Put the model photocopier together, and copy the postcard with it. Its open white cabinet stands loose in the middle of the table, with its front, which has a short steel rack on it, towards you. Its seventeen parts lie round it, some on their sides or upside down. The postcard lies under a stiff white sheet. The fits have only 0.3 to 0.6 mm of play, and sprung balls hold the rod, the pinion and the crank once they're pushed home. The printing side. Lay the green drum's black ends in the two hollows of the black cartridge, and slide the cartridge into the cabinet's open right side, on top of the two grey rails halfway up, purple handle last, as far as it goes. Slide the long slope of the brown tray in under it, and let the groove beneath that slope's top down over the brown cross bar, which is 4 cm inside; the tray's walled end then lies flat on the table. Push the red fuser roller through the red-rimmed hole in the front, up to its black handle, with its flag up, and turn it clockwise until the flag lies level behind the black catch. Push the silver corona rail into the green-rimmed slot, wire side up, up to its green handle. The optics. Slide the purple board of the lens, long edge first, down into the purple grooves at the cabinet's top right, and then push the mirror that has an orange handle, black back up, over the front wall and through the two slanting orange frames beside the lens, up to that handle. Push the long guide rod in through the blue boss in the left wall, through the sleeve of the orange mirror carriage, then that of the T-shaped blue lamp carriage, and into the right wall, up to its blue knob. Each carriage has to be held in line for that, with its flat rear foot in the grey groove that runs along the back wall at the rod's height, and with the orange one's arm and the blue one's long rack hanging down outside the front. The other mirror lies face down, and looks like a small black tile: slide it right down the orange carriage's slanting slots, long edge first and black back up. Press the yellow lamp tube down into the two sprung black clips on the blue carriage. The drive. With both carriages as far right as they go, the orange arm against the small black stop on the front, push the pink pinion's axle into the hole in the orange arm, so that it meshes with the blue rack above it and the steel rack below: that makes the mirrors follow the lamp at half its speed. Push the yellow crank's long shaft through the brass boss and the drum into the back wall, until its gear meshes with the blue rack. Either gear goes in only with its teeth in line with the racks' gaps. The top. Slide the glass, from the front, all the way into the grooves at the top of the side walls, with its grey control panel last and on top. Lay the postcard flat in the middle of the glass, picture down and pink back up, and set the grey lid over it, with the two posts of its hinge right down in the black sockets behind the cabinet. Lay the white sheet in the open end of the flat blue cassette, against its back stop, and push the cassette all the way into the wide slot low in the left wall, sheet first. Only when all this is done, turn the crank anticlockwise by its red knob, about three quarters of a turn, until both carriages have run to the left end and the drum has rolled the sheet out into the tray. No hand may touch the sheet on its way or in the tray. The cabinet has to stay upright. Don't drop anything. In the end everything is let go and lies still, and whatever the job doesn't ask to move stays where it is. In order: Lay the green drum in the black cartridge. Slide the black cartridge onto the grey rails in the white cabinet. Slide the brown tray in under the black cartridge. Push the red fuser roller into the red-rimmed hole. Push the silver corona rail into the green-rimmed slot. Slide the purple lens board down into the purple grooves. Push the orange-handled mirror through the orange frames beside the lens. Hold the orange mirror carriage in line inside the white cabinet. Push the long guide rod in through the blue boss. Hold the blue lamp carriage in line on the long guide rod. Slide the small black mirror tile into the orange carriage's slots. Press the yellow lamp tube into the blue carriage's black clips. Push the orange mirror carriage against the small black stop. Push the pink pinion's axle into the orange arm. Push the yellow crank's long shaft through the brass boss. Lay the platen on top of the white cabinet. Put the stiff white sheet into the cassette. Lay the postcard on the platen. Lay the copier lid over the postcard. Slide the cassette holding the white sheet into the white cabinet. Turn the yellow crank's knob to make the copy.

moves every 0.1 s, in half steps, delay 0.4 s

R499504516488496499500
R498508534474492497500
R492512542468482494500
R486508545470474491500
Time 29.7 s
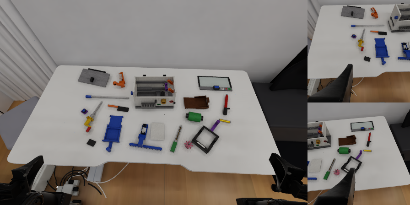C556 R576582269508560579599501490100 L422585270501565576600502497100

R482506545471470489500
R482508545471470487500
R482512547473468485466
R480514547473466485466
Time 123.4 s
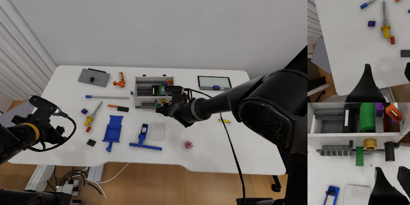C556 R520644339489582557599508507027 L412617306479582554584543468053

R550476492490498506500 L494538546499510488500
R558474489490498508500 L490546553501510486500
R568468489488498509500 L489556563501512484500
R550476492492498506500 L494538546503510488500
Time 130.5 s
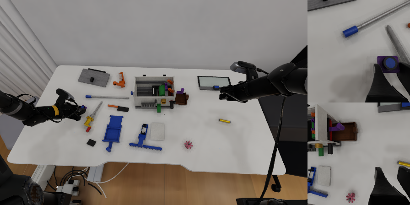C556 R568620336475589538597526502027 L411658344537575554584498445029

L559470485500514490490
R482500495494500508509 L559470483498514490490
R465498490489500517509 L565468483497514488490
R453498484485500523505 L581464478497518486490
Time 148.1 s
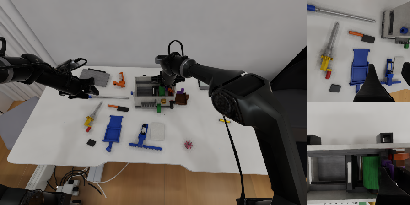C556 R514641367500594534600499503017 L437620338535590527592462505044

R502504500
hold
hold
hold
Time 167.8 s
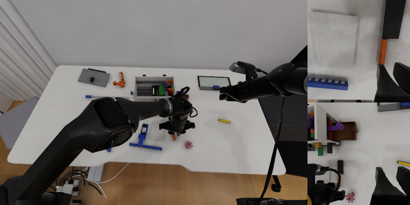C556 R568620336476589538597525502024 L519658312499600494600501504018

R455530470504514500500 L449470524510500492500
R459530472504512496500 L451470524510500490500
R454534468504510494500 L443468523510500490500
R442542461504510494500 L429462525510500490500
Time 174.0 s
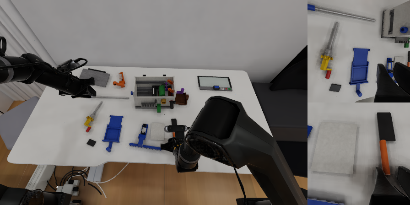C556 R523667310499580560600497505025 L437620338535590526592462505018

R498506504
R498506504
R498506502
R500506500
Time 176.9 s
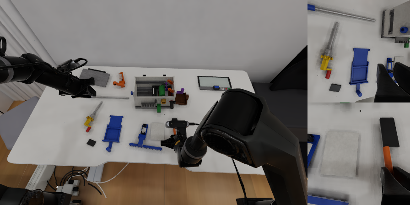C556 R523660311494582557600504504009 L437620338535590526592462505018

R472428537517500557492
R470432537517500559492
R468438538517500559492
R468444538517500559492
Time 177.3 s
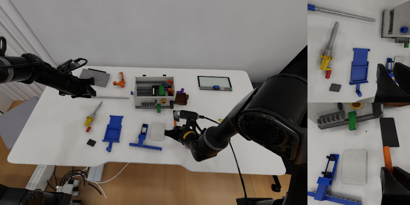C556 R522649316474577559595532500009 L437620338535590526592462505018

R474458533514498545492
R477466529512496531492
R479468527511496520492
R477468531513496515492
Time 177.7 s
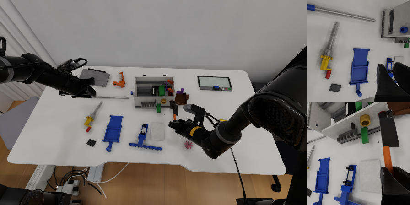C556 R520643321456565563582557499009 L437620338535590526592462505018

R478468533513498515492
R477468531513498515492
R479468529513498515492
R479468525513496513492
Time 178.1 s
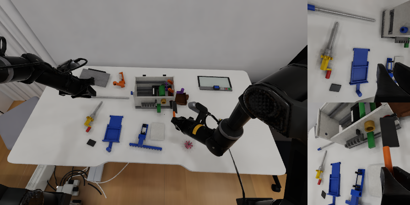C556 R520643323451561563577564498009 L437620338535590526592462505018

R479466519513496511492
R479466517513496511492
R481466515512498509492
R481466515512498509492
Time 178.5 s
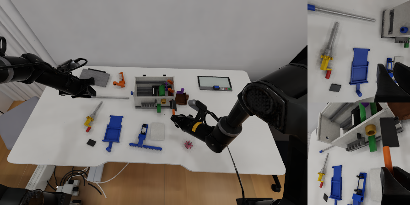C556 R520644326450559563575566498009 L437620338535590526592462505018

R481466513512498509492
R483470513510498510492
R486476509508498508492
R490484504506498504492
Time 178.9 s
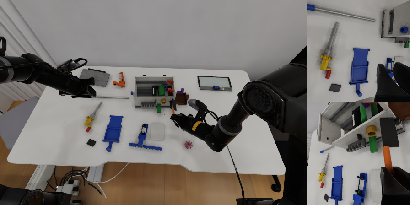C556 R519644327449559563574567498009 L437620338535590526592462505018

R496492502
R498496500
hold
hold
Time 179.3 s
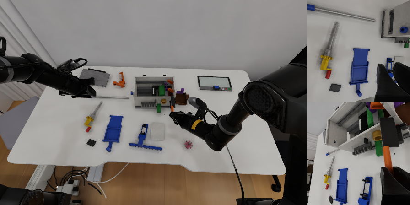C556 R518640329447554565572570501009 L437620338535590526592462505018

hold
hold
R498502506
R497500512
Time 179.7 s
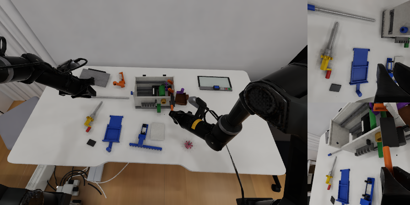C556 R518640329446553566571570502009 L437620338535590526592462505018

R497500516
R501504512
R503506512
R505506514
R507506516
R507508512494504500492
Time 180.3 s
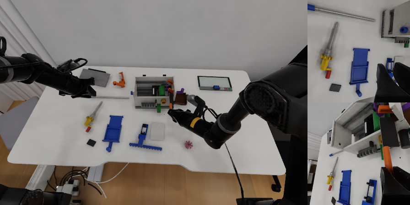C556 R516639331445552566571570504009 L437620338535590526592462505018

R508508506494504500492
R508508502
R508510500
R508508500
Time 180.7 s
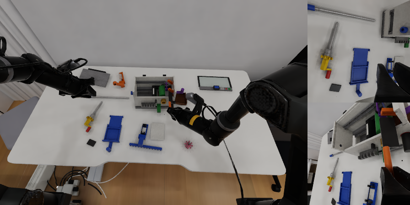C556 R516639333445552566571570505009 L437620338535590526592462505018

R508508500
R506508500
R504506500
R502504500
hold
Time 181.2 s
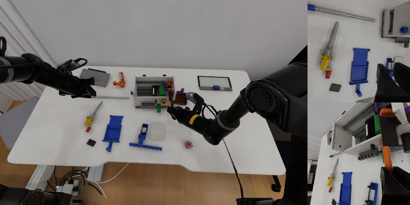C556 R516639333445552565571570503009 L437620338535590526592462505018

hold
hold
R502502502
R504502502
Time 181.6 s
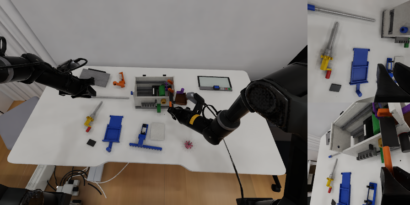C556 R516639333446553565571570502009 L437620338535590526592462505018

R504502502
hold
hold
hold
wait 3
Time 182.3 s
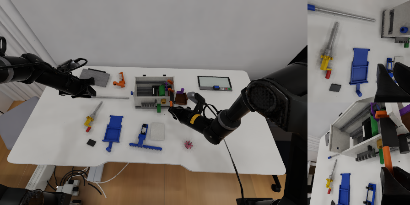C556 R517640334446553565571570502009 L437620338535590526592462505018

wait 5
R500500504500500500507
R500500508
R500500510
R501500512
R499500512
R499500512
R498502508
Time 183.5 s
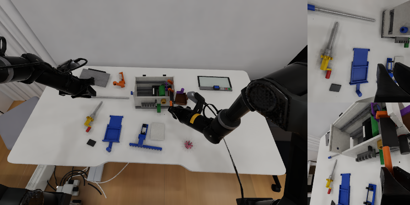C556 R517640335446553565571570502010 L437620338535590526592462505018

R500502504
hold
hold
hold
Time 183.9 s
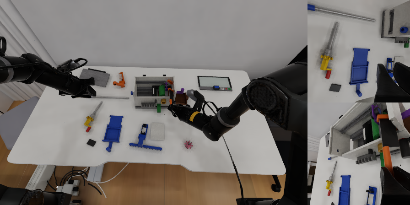C556 R517640337446553565571570502010 L437620338535590526592462505018

R501500512
R499500526
R500500534
R502498536
R502498536
R500500532
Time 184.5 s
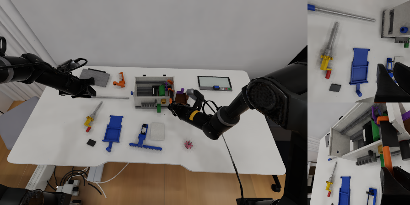C556 R517640338446553565571570502010 L437620338535590526592462505018

R501500526
R501498520
R501498516
R501498514
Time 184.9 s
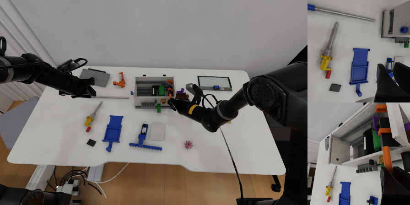C556 R517639344446553565571570502010 L437620338535590526592462505018

R501498514
R501496516
R501496516
R501496512
